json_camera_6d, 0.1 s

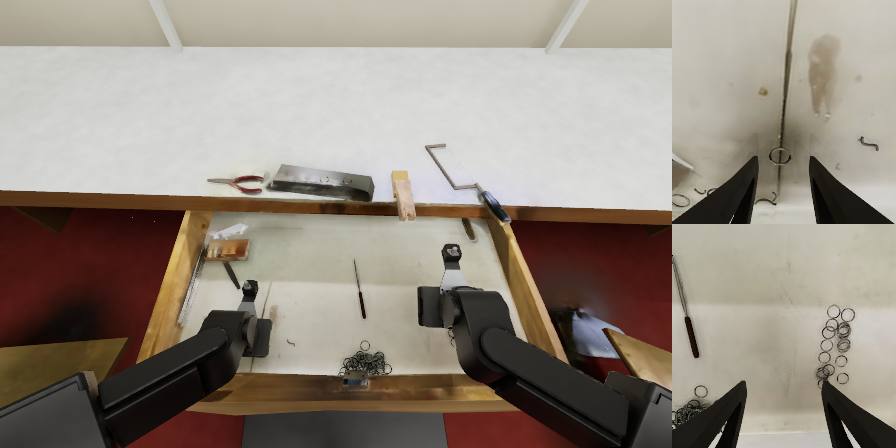R 200 158 584, 2 21 98, 100 2 -3, 59. L -175 252 639, 1 48 88, 100 3 -2, 39. Base. Camera 710, 0 -49 -87
{"right": {"position": [0.200, 0.158, 0.584], "rotation": [0.021, -0.978, 0.207, 1.000, 0.016, -0.027], "gripper": 0.059}, "left": {"position": [-0.175, 0.252, 0.639], "rotation": [0.032, -0.879, 0.476, 0.999, 0.025, -0.020], "gripper": 0.039}, "base": [0.000, 0.000, 0.000]}

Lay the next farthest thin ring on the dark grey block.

{"right": {"position": [0.199, 0.158, 0.584], "rotation": [0.021, -0.978, 0.208, 1.000, 0.016, -0.026], "gripper": 0.060}, "left": {"position": [-0.178, 0.260, 0.639], "rotation": [0.028, -0.873, 0.487, 1.000, 0.024, -0.014], "gripper": 0.041}, "base": [0.000, 0.000, 0.000]}
